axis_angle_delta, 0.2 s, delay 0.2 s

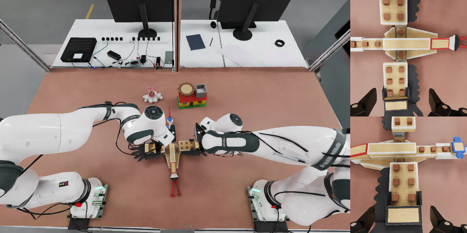R 274 -121 121, -4 41 -91, 100 8 -1, 88. L 238 102 187, -10 3 -99, -99 -8 10, 83. Camera 1 -1 1046, 44 1 -90, 1 -100 -1

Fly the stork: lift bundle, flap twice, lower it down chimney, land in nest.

right position: 0.0 -0.2 0.2; rotation: 0.62 -0.69 0.38 1.3; gripper: 8.9
left position: 0.9 6.0 -0.1; rotation: -0.90 -0.44 0.06 17.2; gripper: 8.9
